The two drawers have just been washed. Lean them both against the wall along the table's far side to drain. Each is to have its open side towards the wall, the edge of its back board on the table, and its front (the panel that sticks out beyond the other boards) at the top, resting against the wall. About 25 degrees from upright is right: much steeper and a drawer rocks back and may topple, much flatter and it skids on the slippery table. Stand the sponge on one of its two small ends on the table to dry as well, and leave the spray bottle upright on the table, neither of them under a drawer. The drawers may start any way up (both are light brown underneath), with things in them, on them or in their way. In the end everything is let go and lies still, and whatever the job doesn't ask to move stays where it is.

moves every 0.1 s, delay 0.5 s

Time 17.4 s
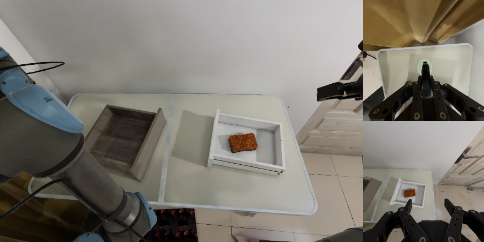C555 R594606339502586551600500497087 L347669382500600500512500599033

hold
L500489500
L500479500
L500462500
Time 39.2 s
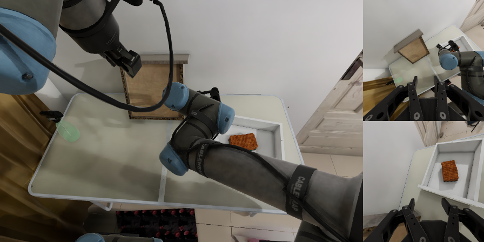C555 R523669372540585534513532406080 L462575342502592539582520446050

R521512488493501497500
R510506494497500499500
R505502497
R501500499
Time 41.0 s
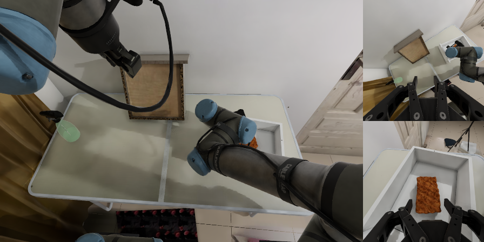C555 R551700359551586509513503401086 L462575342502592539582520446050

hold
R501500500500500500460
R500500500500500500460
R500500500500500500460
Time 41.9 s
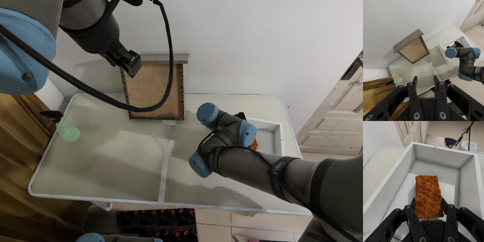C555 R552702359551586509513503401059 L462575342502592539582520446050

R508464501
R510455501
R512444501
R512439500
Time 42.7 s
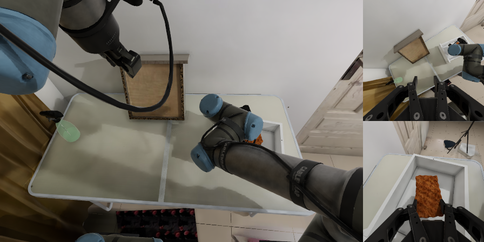C555 R555689359551586509513502401059 L462575342502592539582520446050

R434490489478489524490
R433496489479489525490
R433500489480488526490
R432500490481488527490
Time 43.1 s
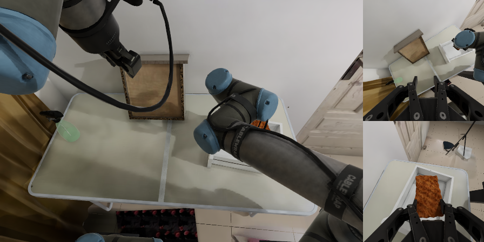C555 R554667358545589504516496401059 L462575342502592539582520446050

R432500490482488527490
R432500489483488528490
R432499490485489529490
R432499490485489530490
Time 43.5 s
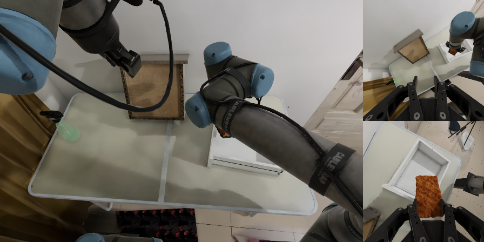C555 R531663354518597483534478408059 L462575342502592539582520446050

R432499490486490531490
R432499490487490531490
R438506491490493529490
R443513492491494527490
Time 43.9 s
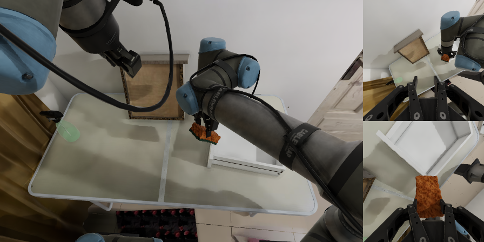C555 R506663350489592462556474421059 L462575342502592539582520446050

R460526494494496519490
R473534496495497513490
R488538497498499506490
R494537498499499503490
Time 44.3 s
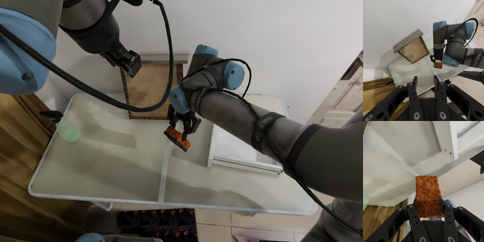C555 R479663345460571442574489434059 L462575342502592539582520446050

R499535499
R499535500
R500535500
R500535500
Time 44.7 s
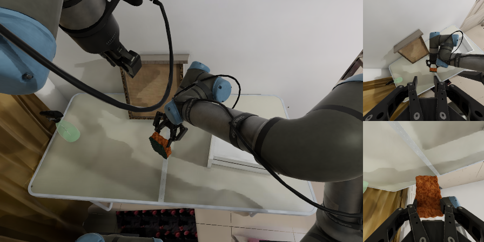C555 R467673344449558436578499438059 L462575342502592539582520446050

R500529499
R500524499
R500513499
R500507500
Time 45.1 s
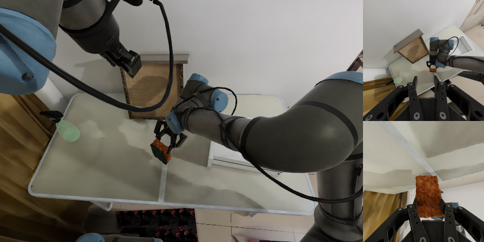C555 R467684343449558436578500438059 L462575342502592539582520446050

hold
hold
hold
hold
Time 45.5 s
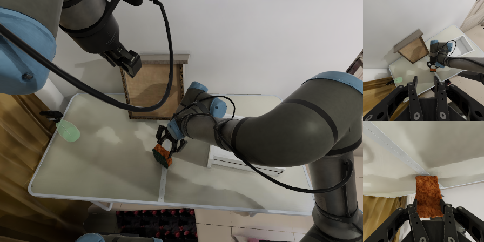C555 R467694343449558436578500438059 L462575342502592539582520446050

R500499500500500500529
R500499500500500500529
R500499500500500500529
R500499500500500500520
R500499500500500500507
hold
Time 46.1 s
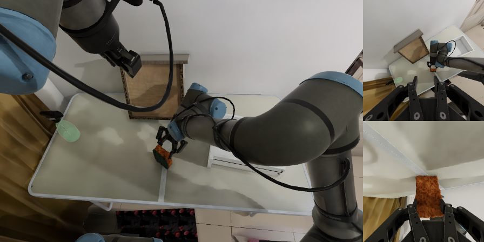C555 R467695343449558436578500438059 L462575342502592539582520446050

hold
R504490505
R507480509
R513466516
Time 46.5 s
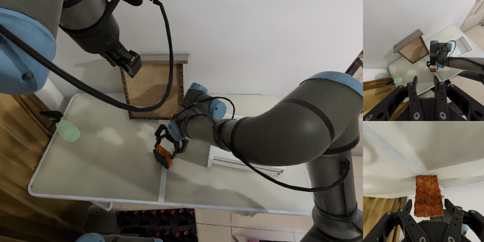C555 R467695343449558436578500438088 L462575342502592539582520446050

R515459519
R524456523504499500500
R530458524508498499500
R547476522520495495489
R557491519529492491489
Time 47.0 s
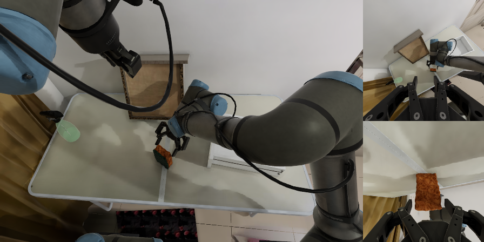C555 R469689346450557436579499438087 L462575342502592539582520446050

R565505516535489489481
R565506516534487488491
R565507516533486487483
R564506516533486485491
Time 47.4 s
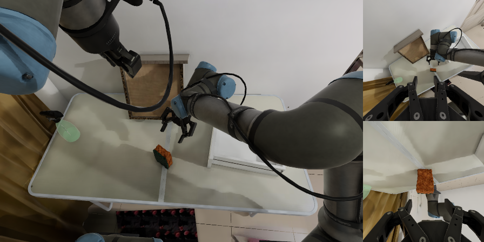C555 R478676353451562439580503440087 L462575342502592539582520446050

R556505513528487486486
R549505511524488487494
R534503508516491490492
R525503506512494493500
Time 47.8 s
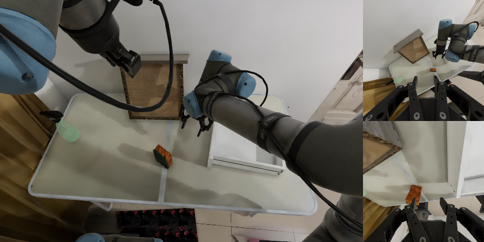C555 R500677360469588465588514455067 L462575342502592539582520446050

R511501503505498497500
R505501501
hold
hold
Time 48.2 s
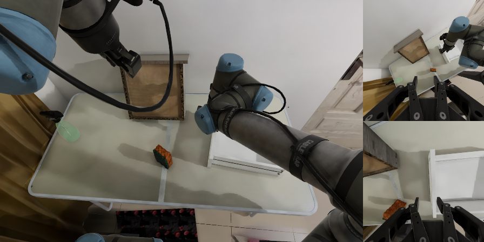C555 R522679365490599497597509476053 L462575342502592539582520446050

hold
R499511500
R499522501
R498533500
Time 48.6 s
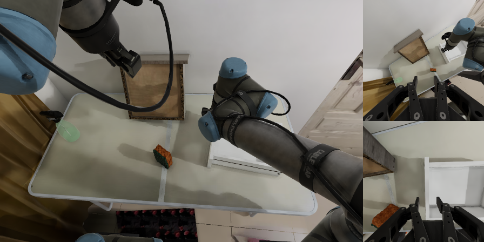C555 R525679366493600502597508479050 L462575342502592539582520446050

R497535500
R498530500500500500482
R498523500500500500482
R499512500500500500483
R500505499
hold
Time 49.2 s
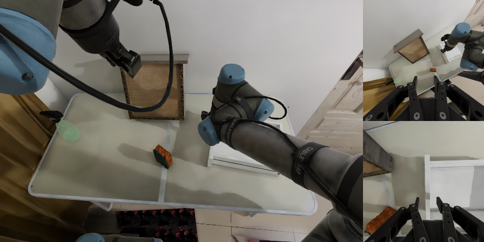C555 R524688367493600502597508478050 L462575342502592539582520446050

hold
hold
R500500499500500500468
R500500500500500500468
